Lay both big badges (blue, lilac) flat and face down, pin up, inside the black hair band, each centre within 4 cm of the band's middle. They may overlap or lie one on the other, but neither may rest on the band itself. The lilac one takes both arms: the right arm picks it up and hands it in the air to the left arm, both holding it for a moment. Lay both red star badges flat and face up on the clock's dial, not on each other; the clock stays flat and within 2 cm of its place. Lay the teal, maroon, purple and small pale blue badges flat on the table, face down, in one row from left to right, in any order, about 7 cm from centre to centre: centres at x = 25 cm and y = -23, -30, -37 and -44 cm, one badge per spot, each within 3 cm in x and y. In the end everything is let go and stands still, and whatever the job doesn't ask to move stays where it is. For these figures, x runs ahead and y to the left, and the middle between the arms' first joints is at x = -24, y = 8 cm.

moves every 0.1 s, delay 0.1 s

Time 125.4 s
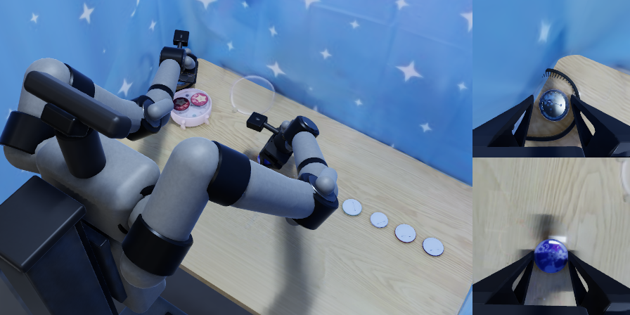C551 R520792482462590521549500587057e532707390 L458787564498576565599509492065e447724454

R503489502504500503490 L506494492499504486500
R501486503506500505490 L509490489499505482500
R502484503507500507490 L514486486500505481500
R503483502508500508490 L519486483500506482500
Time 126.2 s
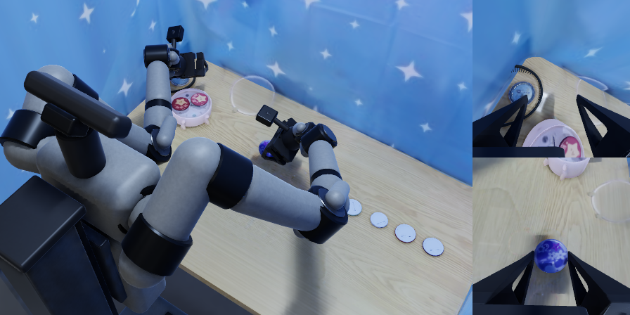C551 R521781484446576536549493587057e535708383 L474775552546565560588460476086e452734441

R502481502509499511490 L523494477499507482500
R502481501509499511490 L527494475498508481500
R502482502509499510490 L531491475499509481500e493514487
R504483501509500510490 L528490476499508481500e491515488
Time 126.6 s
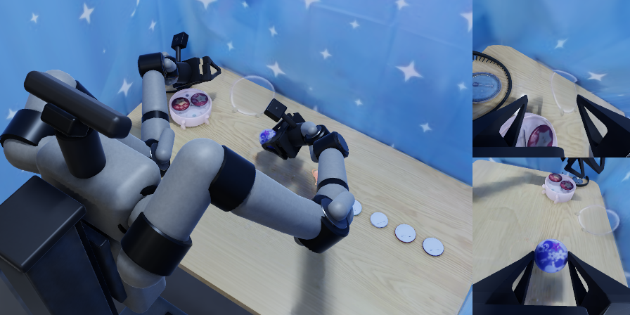C551 R521773486436561546549487586057e536711380 L484771543568551553571437468087e451738435

R503483501509500511490 L524494475498508483500
R503482501509499511490 L521495476498508483500
R504483502508499510490 L525492474498509482500
R503482504509499510490 L527489474498510482500
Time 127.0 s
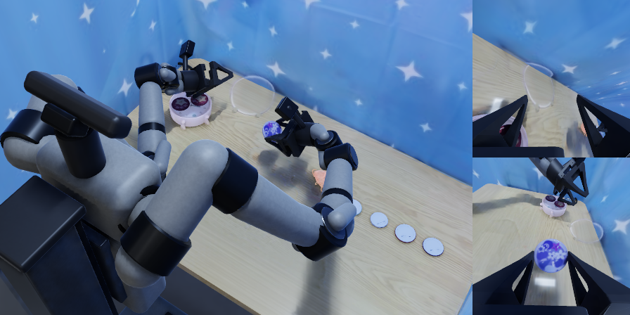C551 R523767486429546553552484584057e535714378 L494769533584533543550422463087e449742431

R499480506510499511490 L526488474498510482500e491510492
R499480505510499511490 L524488473498510482500e489510493
R500481505509499511490 L521491472497510484500
R500481505509499511490 L518494472496510484500
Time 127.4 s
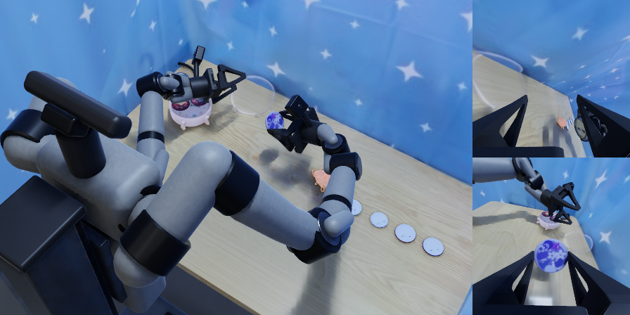C551 R523760488423528558554481582057e533719380 L504762523595510530522411460087e447745428

R499480506510498511490 L520490471496510483500
R499481507511498511490 L521486471496511483500
R499481508510499511490 L519486471496511483500e492507496
R497482507509499510490 L517486473496510484500e491507497
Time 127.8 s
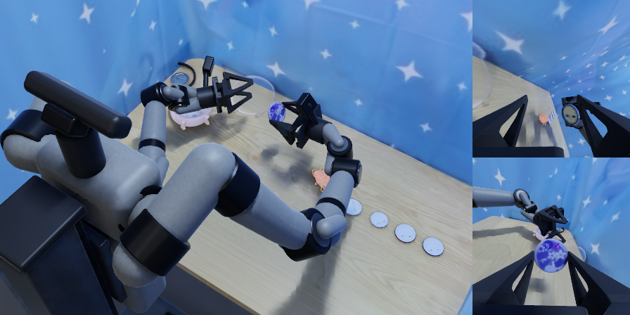C551 R524753491420508560557479579057e530723383 L513755512598486516493407463087e446747426

R497487505507499506490 L509494483498506491500
R499489505506499505490 L505496487497505492500
R499489505506499505490 L507492485497506490500
R498489505506499505490 L508492484497506490500
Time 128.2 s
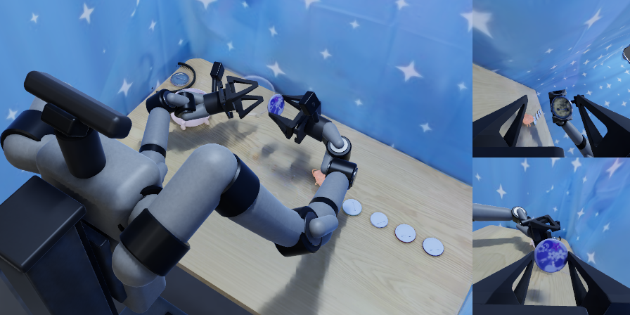C551 R524749493420497560559477578057e527726386 L516752506596473509477408468087e444748425

R497492504504499504490 L505496490498504494500
R497494503503499503490 L503497492498504494500e492503504
R498494503503499503490 L504496492498505492500e490503507
R498494503504499503490 L504498493498505494500
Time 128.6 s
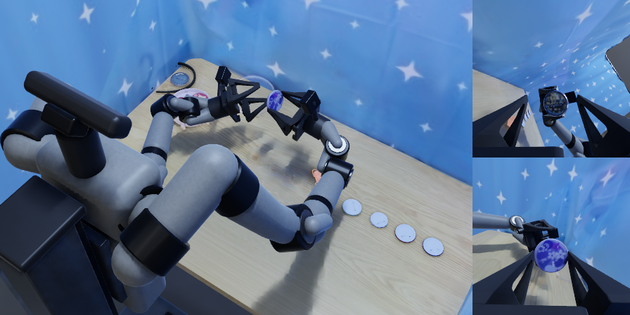C551 R523748494420491559559477577057e525727389 L518750501592462504464410474087e443748426

R498494503503499502490 L503496496499504495500
R498495502503499502490 L503492497500504494500
R499495501 L502495498500502496500
R499496501 L502497498500502497500
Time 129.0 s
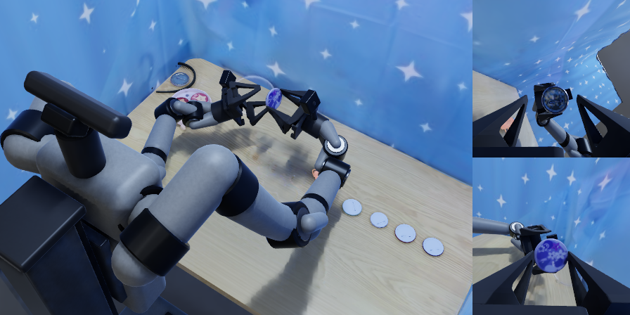C551 R522747495420487558560476577057e523728391 L519749500590456501458412478087e441749427

R498497501502500501490 L503496497499503496500
R498497502503500502490 L504496496499504495500
R499497502 L503495499500502496500
R500497501 L501496500
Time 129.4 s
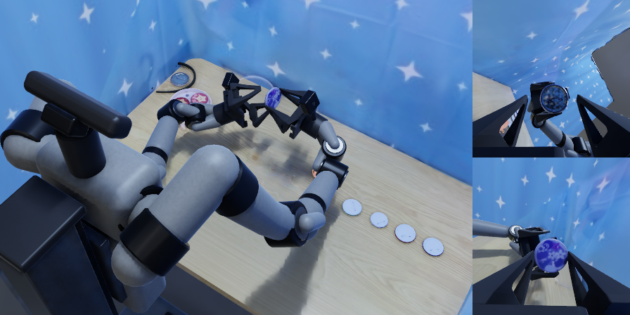C551 R522748496420485559561476576057e523728392 L520749498588452499452414481087e441748428

R500495500 L500497501
R501496500 L500498501
R501496500 L500498501
R500496500 L501498501
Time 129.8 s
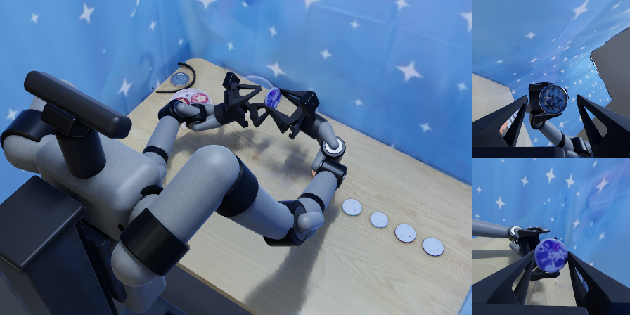C551 R522748496420485558560476576057e522729392 L520749498587451499452414481087e441748429

R500496500 L500498500
R500497500
hold
hold
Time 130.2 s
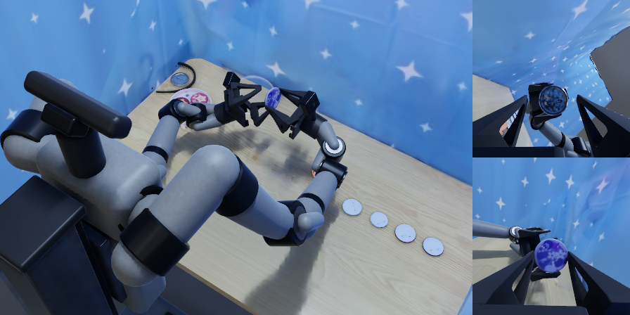C551 R522747495420484558560476576057e522729392 L520748498587451499452415481087e441748428

hold
L505497495
L509493490
L510494492
L508498496
L504501500
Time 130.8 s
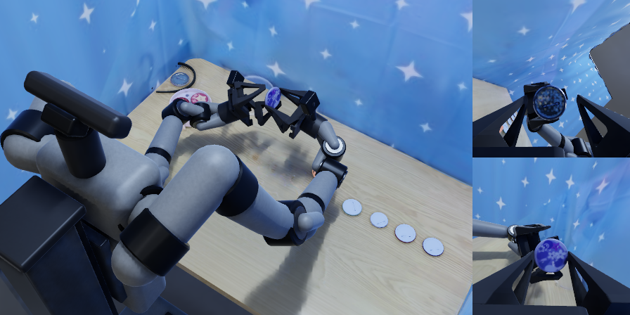C551 R522747496420484558560476576057e522729392 L523745496587450498451415480087e443748427

L502502500
L501502500500500501460
L501502500500500501460
L501501500500500501460
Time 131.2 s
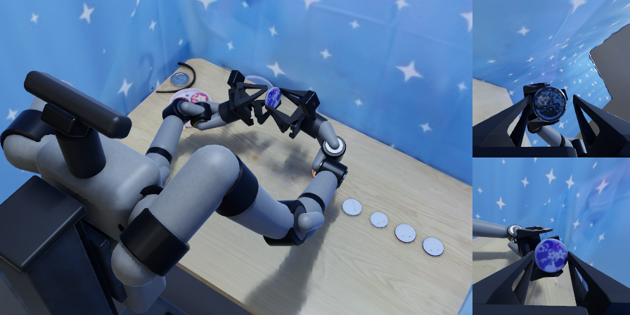C551 R521747495420484558560476576057e522729392 L523746496587451498452415480057e443748427

L501500499499500500460
L501501499500500500460
L501501499500500500460
R501500500499500500519
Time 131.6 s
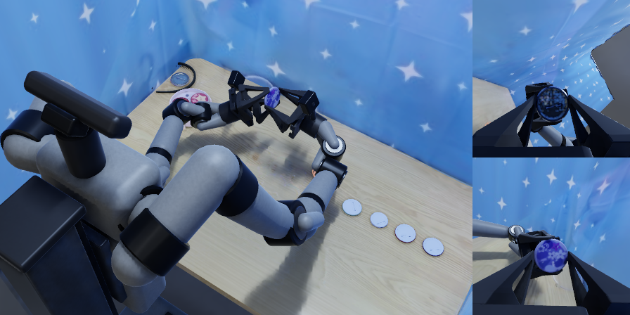C551 R521747495420484558560476576057e522729392 L523746496587451498452415480057e443748427

R501500500499500500519
R501500500500500500518
hold
hold
